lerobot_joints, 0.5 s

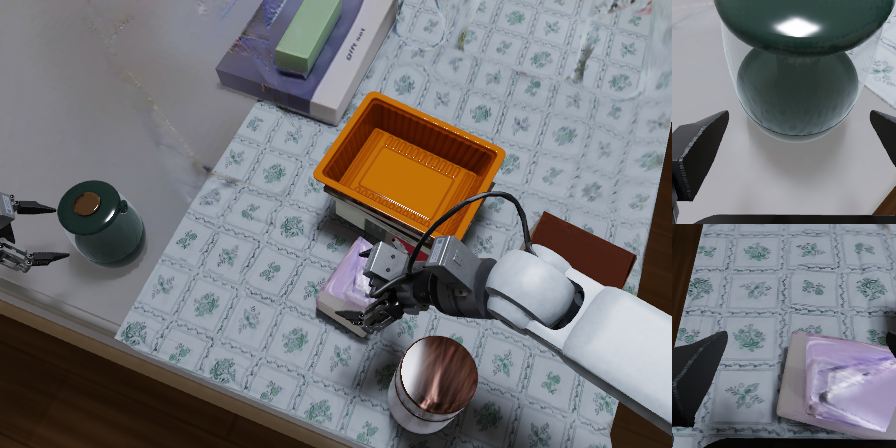R joints 9 59 -66 97 54 -24 -24, 402 156 174, 0 75 -66, 100 0 0, 98. L joints -17 -5 109 -46 -88 -38 67, 330 651 109, 56 -51 -66, -68 -73 -1, 92. Camera 101 55 1010, 42 17 -89, 37 -93 0
{"right_j1.pos": 9.1, "right_j2.pos": 58.5, "right_j3.pos": -66.1, "right_j4.pos": 96.8, "right_j5.pos": 54.1, "right_j6.pos": -24.3, "right_j7.pos": -23.7, "right_grip.pos": 100, "left_j1.pos": -17.5, "left_j2.pos": -5.2, "left_j3.pos": 109.0, "left_j4.pos": -46.3, "left_j5.pos": -88.2, "left_j6.pos": -38.0, "left_j7.pos": 66.7, "left_grip.pos": 94}

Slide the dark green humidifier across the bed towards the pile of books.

{"right_j1.pos": 8.5, "right_j2.pos": 60.6, "right_j3.pos": -66.9, "right_j4.pos": 95.1, "right_j5.pos": 54.0, "right_j6.pos": -23.9, "right_j7.pos": -22.8, "right_grip.pos": 100, "left_j1.pos": -2.4, "left_j2.pos": -12.8, "left_j3.pos": 105.7, "left_j4.pos": -41.2, "left_j5.pos": -96.6, "left_j6.pos": -42.6, "left_j7.pos": 64.1, "left_grip.pos": 94}
